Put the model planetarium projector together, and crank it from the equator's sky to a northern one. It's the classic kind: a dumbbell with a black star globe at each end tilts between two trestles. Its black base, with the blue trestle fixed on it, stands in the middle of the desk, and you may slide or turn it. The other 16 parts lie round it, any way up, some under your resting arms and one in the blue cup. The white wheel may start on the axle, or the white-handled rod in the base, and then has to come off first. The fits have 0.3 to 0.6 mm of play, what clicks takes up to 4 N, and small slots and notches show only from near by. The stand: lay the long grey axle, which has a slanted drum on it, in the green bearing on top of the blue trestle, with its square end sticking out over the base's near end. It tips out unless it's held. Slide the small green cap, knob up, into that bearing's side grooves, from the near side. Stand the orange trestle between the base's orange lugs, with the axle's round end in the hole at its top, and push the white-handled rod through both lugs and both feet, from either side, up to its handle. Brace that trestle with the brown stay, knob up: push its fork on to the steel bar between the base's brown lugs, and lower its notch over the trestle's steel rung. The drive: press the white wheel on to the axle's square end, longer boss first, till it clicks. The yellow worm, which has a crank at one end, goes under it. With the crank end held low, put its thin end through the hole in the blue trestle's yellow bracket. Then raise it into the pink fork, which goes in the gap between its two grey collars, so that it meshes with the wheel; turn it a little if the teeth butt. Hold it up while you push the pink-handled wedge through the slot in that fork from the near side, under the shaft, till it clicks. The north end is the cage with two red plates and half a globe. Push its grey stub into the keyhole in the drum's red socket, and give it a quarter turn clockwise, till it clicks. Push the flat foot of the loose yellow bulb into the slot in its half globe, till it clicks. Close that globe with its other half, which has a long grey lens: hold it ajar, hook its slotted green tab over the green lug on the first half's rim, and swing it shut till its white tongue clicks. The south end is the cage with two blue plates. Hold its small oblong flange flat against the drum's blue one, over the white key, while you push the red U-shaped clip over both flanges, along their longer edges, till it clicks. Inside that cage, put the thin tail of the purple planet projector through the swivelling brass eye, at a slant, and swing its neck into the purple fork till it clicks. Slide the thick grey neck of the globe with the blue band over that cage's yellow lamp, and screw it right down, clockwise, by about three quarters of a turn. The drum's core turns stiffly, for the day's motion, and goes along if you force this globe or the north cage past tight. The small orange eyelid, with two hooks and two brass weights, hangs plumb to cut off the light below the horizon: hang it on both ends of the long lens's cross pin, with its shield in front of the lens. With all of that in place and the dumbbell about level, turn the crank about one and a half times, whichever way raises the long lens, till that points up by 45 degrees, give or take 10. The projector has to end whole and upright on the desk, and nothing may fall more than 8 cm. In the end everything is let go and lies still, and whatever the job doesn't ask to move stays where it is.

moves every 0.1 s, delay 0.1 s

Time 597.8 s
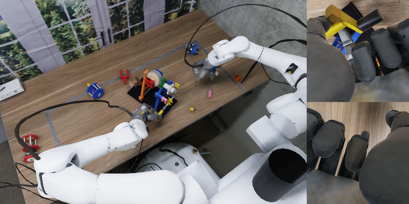C561 R572748428551575543586458471034e647676378 L506750373568573507442547566015e434651282

R505500500e502501497
R502500500e501501499
hold
hold
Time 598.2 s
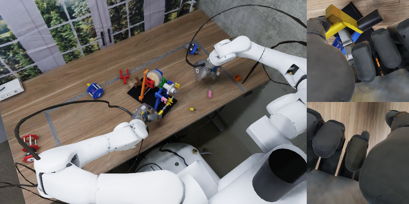C561 R574748428551575542586458471034e647677377 L506750373568573507442547566015e434651282

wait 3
R498501499e501502499
R492503495500498503500e502507496
R483505489501496507500e504513490
R478507483501495511500e507519484
R477507479501494513500e509523478
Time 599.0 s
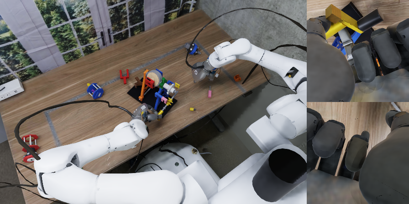C561 R569750425544578545589464474034e648680374 L506750373568573507442547566015e434651282

R481505479502495513500e512524472
R488503479503497514500e516524465
R499501482503499513500e520521458
R513500485504501511500e523516454
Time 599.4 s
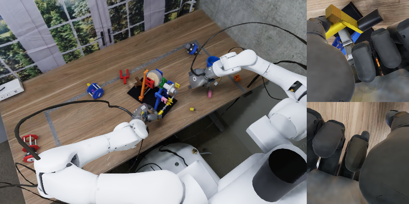C561 R561751417525583549596483479034e653689362 L506750373568573507442547566015e434651282

R525498490505502508500e524510451
R536498492505503505500e525503450
R543497495505504502500e524497452
R546498495505504499500e521492456
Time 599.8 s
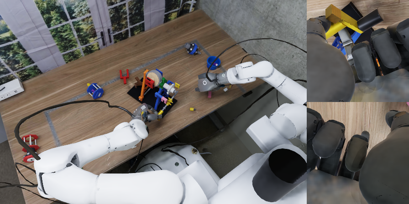C561 R571751413518582554597495476034e662693343 L506750373568573507442547566015e434651282

R542497496505504498500e518490463
R534497496504503498500e513490472
R522498498502501498500e508493483
R509499499e503497494
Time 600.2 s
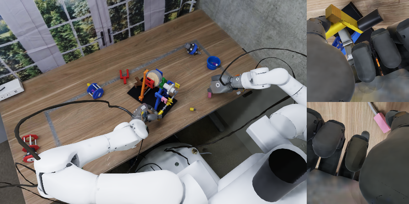C561 R586750411522579558595495471034e668691330 L506750373568573507442547566015e434651282

hold
hold
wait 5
R495508498502499501500
R490516497504497501500
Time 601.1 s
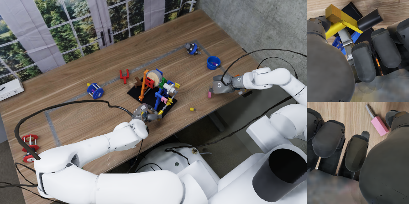C561 R587750411522578559596495471034e668690328 L506750373568573507442547566015e434651282

R484526492505495502500
R481529491506494502500
R486522491503496501500
R489518494502497501500
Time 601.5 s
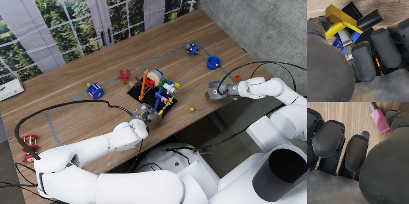C561 R582759410517573566597498477034e667694324 L506750373568573507442547566015e434651282

R490518500503498501500
R494519501502498501500
R496515503
R499511507
